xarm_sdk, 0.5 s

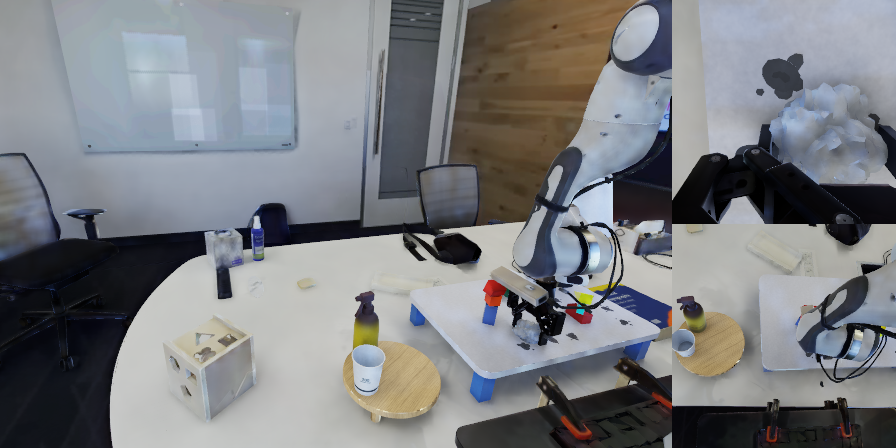R 415 -90 108, -2 -1 -100, 100 4 -2, 77. Camera -146 612 662, 90 -28 -34, -29 -96 3
arm.set_servo_cartesian([415.0, -90.4, 108.1, -179.0, 0.7, 92.1])
arm.set_gripper_position(739)

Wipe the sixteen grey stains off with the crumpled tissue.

arm.set_servo_cartesian([425.7, -95.5, 104.9, -177.4, -0.2, 91.7])
arm.set_gripper_position(358)
